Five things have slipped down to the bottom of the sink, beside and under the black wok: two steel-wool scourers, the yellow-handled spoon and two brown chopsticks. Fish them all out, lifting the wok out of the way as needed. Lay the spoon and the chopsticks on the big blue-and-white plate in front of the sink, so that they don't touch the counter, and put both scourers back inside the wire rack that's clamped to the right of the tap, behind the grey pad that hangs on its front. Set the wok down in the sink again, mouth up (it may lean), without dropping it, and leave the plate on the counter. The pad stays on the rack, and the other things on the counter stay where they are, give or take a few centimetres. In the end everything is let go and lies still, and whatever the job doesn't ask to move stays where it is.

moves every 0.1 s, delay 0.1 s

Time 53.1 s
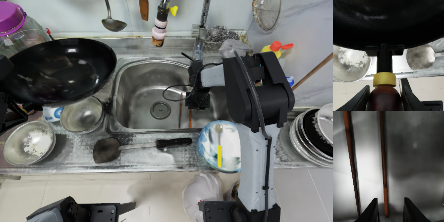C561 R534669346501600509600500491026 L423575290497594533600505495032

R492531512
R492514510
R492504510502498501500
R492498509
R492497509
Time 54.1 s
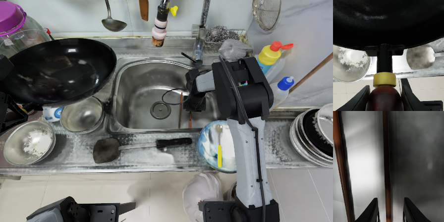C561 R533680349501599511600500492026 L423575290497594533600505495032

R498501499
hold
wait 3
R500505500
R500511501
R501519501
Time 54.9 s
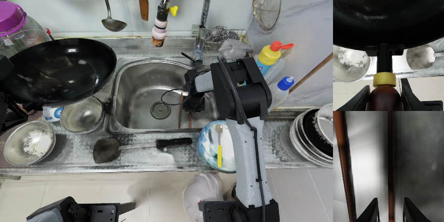C561 R532681349501599510600500493026 L423575290497594533600505495032

R501523502
R501519504
R501514505
R501506505
R502506501
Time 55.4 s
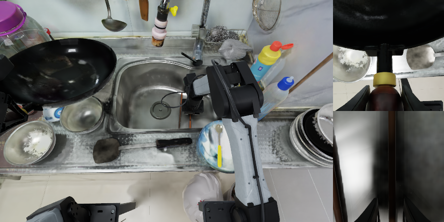C561 R532687350501600510600500493026 L423575290497594533600505495032

R503506498
R503506498
R503506498
R503506498
R503506498
R503506497
R503506497
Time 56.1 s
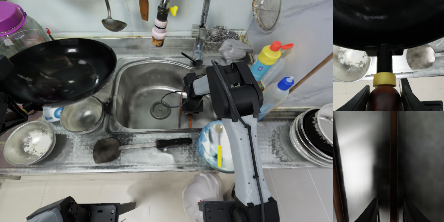C561 R532687351501599511600500494026 L423575290497594533600505495032

R502506497
R502506496
R502506497
R502506496
R502506496499500499474
R502506496499500499474
R502506494498500500493
R502506493498500500496
R502506493498500500495
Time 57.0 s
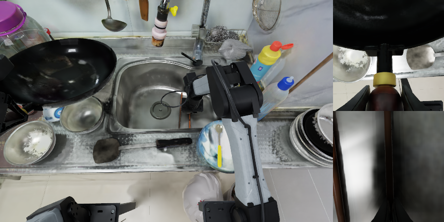C561 R531687352500599512600500494005 L423575290497594533600505495032

R502506493498500499495
R502496493
R502487493
R502476494
R501465495
R500465499
R499467506503500501496
R498470510505500501496
R498472509504500501496
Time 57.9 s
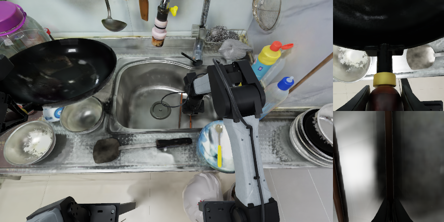C561 R532685348501600507600499494005 L423575290497594533600505495032

R499473509504500501496
R499473510504500501496
R498475511505500501496
R498481509504500501496
R499490504
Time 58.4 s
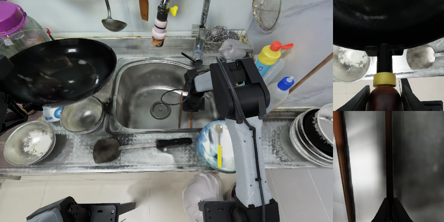C561 R532680350501599510600500494005 L423575290497594533600505495032

hold
R501502497
R500502498
hold
hold
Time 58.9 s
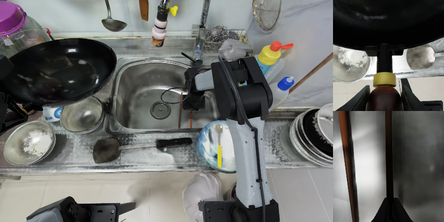C561 R532678350501599511600500494005 L423575290497594533600505495032

hold
R500488499501502500496
R501476497502504500496
R502451496503509501496
R503431498504514502496
R505419496503518503496
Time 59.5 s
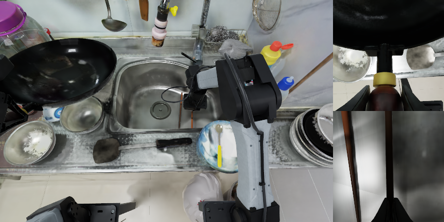C561 R532670347501600509600500491005 L423575290497594533600505495032

R507417492501520503496
R512424479499519503496
R515429473499517503496
R519438461500512503496
R522448447500508502496
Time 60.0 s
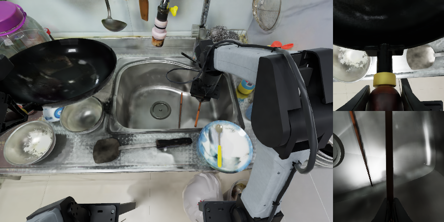C561 R537636338501600507596501472005 L423575290497594533600505495032

R525462438500502501496
R527471433501498500496
R527486431501493499496
R527497431502489498496
R524511441502487497496
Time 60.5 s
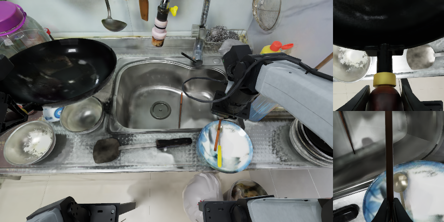C561 R548620309500600509596502471005 L423575290497594533600505495032

R520519451502486497496
R513527470500488497496
R508531485500491498496
R505530495499494499496
R503527497499497499496
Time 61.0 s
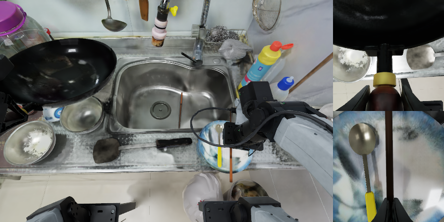C561 R554629292501599512599501483005 L423575290497594533600505495032

R502517499
R502511499
R502506500
R502506501
R502506501498500500515
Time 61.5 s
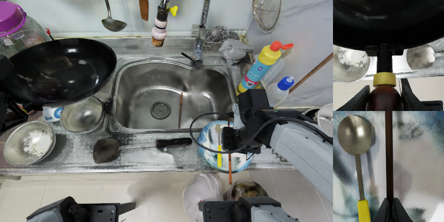C561 R554633292501599512599501486005 L423575290497594533600505495032

R501506501498500500515
R501504500498500500511
R501502500
hold
hold
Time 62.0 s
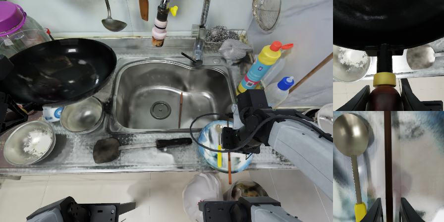C561 R555634291501599510599500486019 L423575290497594533600505495032

R500488501
R500475501
R498464508502500500507
R495457519506500500507
R485465534505498500500
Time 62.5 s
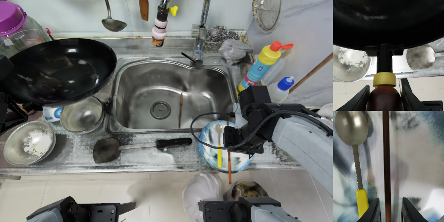C561 R555629290501600507599500486024 L423575290497594533600505495032

R475474544504497500500
R463492556502497500500
R458504563501499499500
R456518568
R457525568502502499500
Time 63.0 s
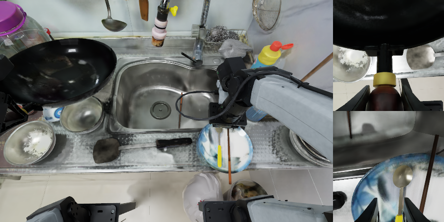C561 R542626310500600507600500493026 L423575290497594533600505495032

R460534564503503499500
R462539562503503499500
R465546557503503499500
R467552554503502499500
R471558547502502499500
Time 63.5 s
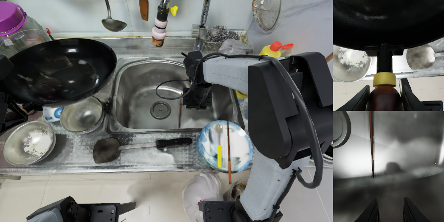C561 R528643333500600508600501493026 L423575290497594533600505495032

R474563542
R482561531
R488557523502502499500
R492542515
R493531512
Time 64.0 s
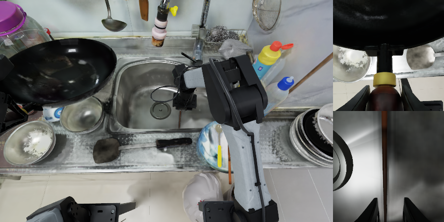C561 R521673347500600507600501492026 L423575290497594533600505495032

R494514510503501499500
R494504510503501499500
R494498509503500499500
R494497509503500499500
R495498507
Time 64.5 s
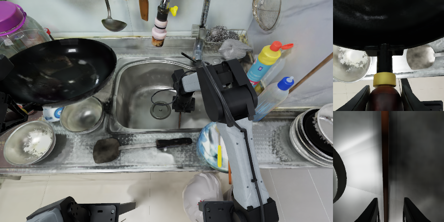C561 R520680348500600508600501491026 L423575290497594533600505495032

R495498507
R495499505
R496500503
hold
hold
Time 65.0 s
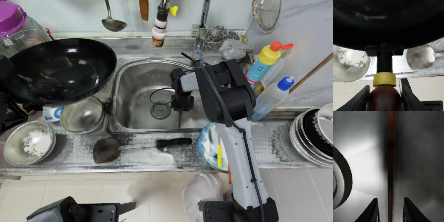C561 R519679350501600510600500492026 L423575290497594533600505495032

hold
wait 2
R500506501
R500512501
R501519501500501500500
R501523500
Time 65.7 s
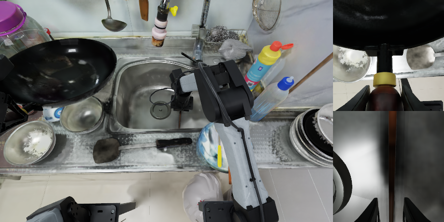C561 R519681351501599510600500491026 L423575290497594533600505495032

R501519501
R501514502
R501506502
R502504501
R503504498
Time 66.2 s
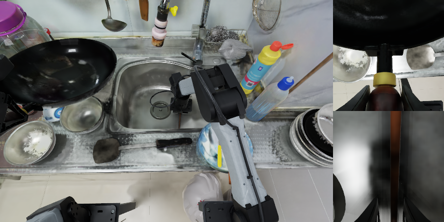C561 R518687351501599511600500491026 L423575290497594533600505495032

R502504497
R503504497
R503504497
R503504497
R502504497
R502504497
R502503497
R502504497
R502503497
R502503497
R501503497499501500474
R501503497499501500474
R502503495498501500493
R502502495498501500495
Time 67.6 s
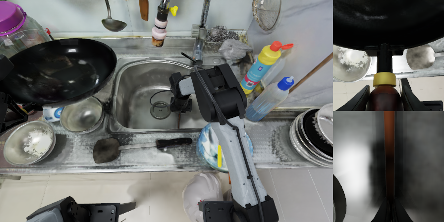C561 R518687352501599512600500491006 L423575290497594533600505495032

R501502495498500500495
R501503495498500500495
R501493495
R501483495
R501472496
R500461497
R499462501
R496466508504500502495
R496471509504500502495
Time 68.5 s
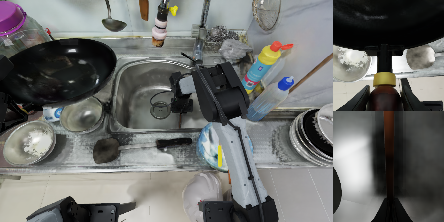C561 R519684349502600507600498490005 L423575290497594533600505495032

R497475507503500502495
R497475507503500502495
R497475507503500502495
R496477508504500502495
R496483507503500501495
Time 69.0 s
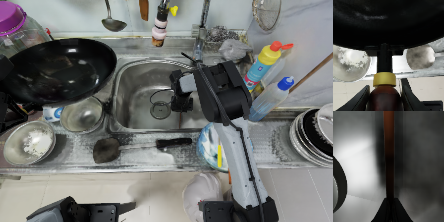C561 R519681350502600509600499490005 L423575290497594533600505495032

R498491502
hold
hold
hold
R501491499500501500495
R502480499500502500495
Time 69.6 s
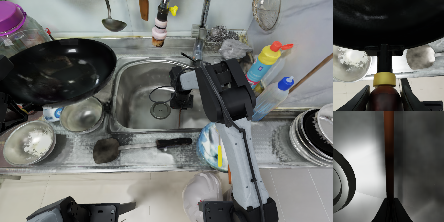C561 R519677351501599511600500490005 L423575290497594533600505495032

R505456499501505500495
R507437500503507500495
R513425497504509500495
R520423494503510500495
R530430483500510500495 L504501501500502500490
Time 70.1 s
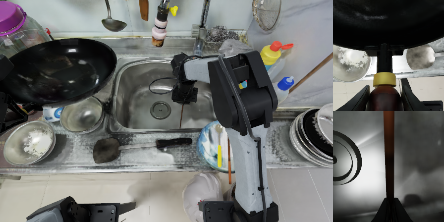C561 R521656347502600509599499484005 L423575290497594533600505495032

R535436475499509500495 L508502502500504500490
R537446463499505500495 L514504503500508499490
R536452457 L520506505500511499490
R537461448 L528509507500516498490
R538468444500497501495 L534512507499519497490
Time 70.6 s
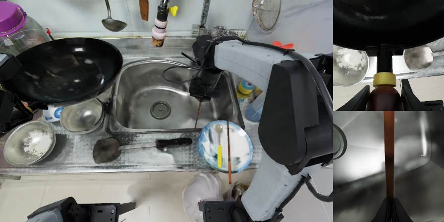C561 R534631335503600508597499474005 L425575291498594533599506490032

R539478439500495500495 L541516508499522496490
R538485437500493500495 L545519510500524495490
R536497437500491500495 L549525513499525494490
R535506439500490500495 L550530514498526494490
R528517449500489500495 L549539516495524495490
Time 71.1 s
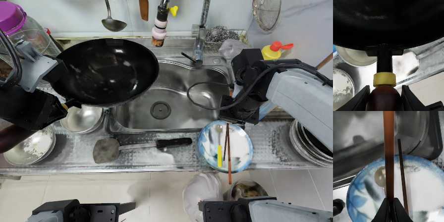C561 R553619305503599510597499474005 L441581297510594533592504461032

R522524458500488500495 L548547517493523496490
R513529476500489501495 L542554516490519498490
R507532487499491501495 L537558515489515499490
R501529496499493501495 L529559514490511500490
R499527498498495501495 L523559514492508500490
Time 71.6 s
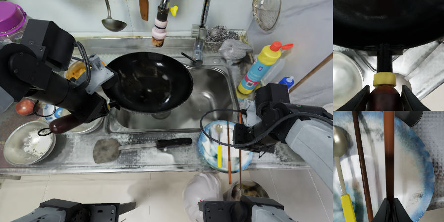C561 R561629291503599512598499482005 L458600308520595524578499438032

R499518500498496501495 L517556513494504500490
R499512499497497501495 L514555513496502500490
R499507500498498501495 L511549510496500500490
R500506501498498501495 L509545507496499500490
R500506501498498502515 L507536501495499500490
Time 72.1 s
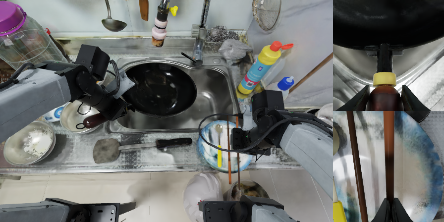C561 R561633291503599512599499484005 L463620317520596522576499435032

R499506501498498502515 L507529498496500499490
R499493501499499501511 L506517497497500499490
R499480501 L505508496
R503456502503500500500 L505503496
R508434507509500499500 L505502496
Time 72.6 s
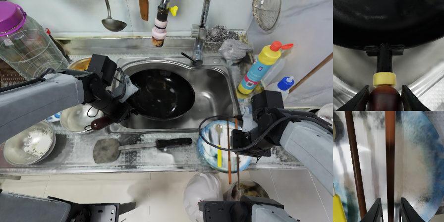C561 R561633289501600507599500485019 L464630319519596519577498436032

R514421508515499498500 L505502496
R516418505517499497500 L505502496
R516425501516498497500 L505502496
R514431501514497497500 L504502497
R510447500511497498500 L503502497
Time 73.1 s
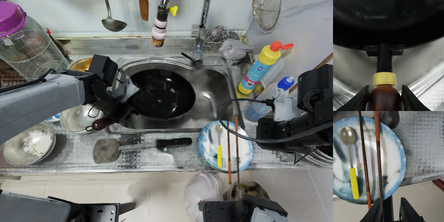C561 R566603287503598521598500483019 L464630319519596519577497436032

R507458501509497498500 L502501497
R503474501506497499500 L501501497
R501483502504498499500 L501501498
R500489501503498500500 L501501498
R500490501
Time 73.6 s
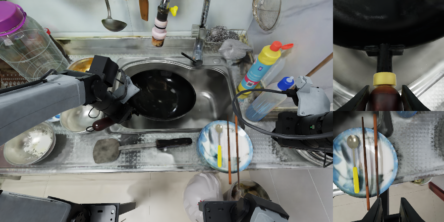C561 R569593286504596527599500485019 L465630319520596519577497436032

R500490501
R500490501
R500492501
R500496500
hold
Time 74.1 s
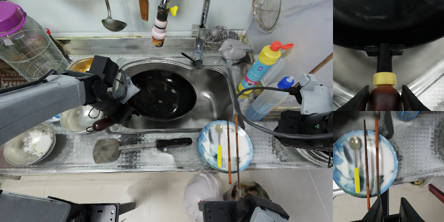C561 R569591287504596529599501486019 L465630318520596519577496436032

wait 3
L500505500
L501511501
L502520502
L502527502
L501528501
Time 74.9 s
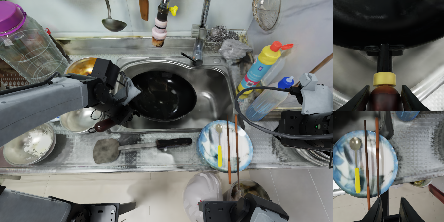C561 R569590287504595530599501486019 L465633319520596519577497436032

L501525502
L500520503
L500519503
L499514502499499502490
L497515499497499503490
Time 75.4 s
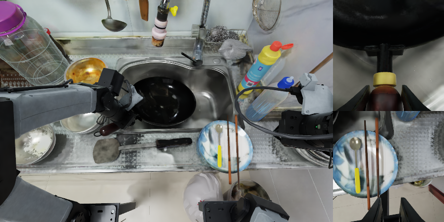C561 R569590287504595530599501486019 L466642319520596518576496435032

L497514500497499503490
L497514500498499503490
L497514500498499503490
L497514500497499503490
L497514500497499503515
L497514500498499503515
L497514499497499503513
L485522481490497509500
L483521482491497510500
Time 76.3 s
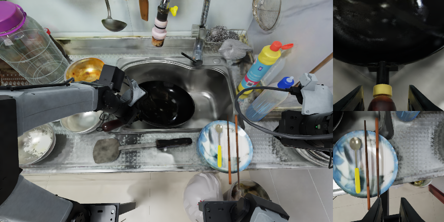C561 R569590287504595530599501486019 L470640324527593524575496434045

L485514489495497509500
L487499492497498507500
L489488493498498505500
L491469495500498503500
L493451498502498501500
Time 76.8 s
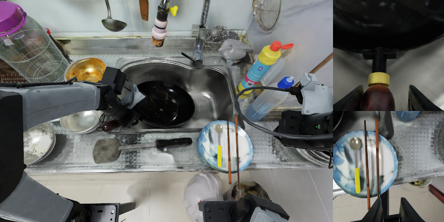C561 R569590287504595530599501486019 L467642319521597516576494435045

L490436500506498499500
L487427504509499498500
L482429500510499498500
L478436496509500498500
L481450495508501498500
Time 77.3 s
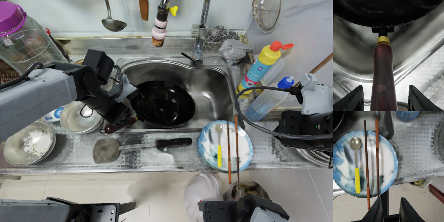C561 R569590287504595530599501486019 L463624314519597513577494436046

L486460498507502498500
L492473502506502498500
L495481505506502498500
L497485505506501498500
L498486505506501498500
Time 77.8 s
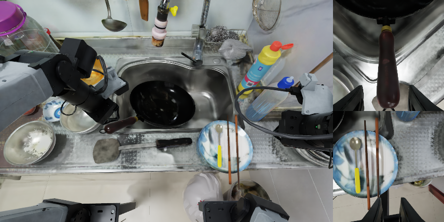C561 R569590287504595530599501486019 L458613311519597514577494436046

L498486505506501499500
L497486505506501499500
L498488505505501499500
L499493503
L500498501
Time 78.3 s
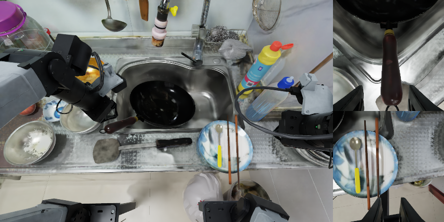C561 R569590287504595530599501486019 L458610311520596518576496436046

hold
hold
hold
hold
hold
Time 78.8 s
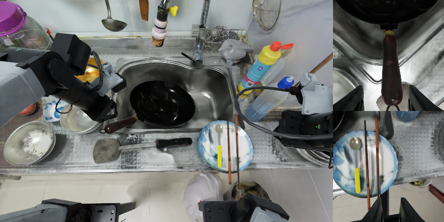C561 R569590287504595530599501486019 L458609312521596519576497435046

hold
hold
hold
hold
hold
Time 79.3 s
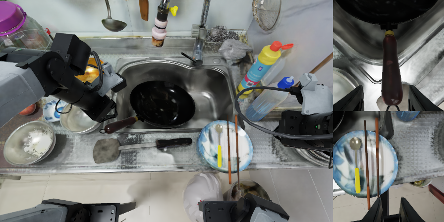C561 R569590287504595530599501486019 L458609312521596519576497435046

hold
hold
hold
hold
hold
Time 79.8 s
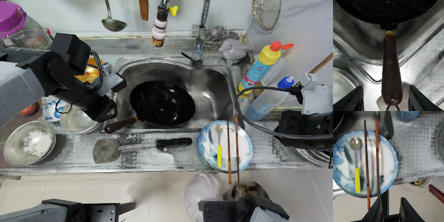C561 R569590287504595530599501486019 L458609312521596519576497435046

done
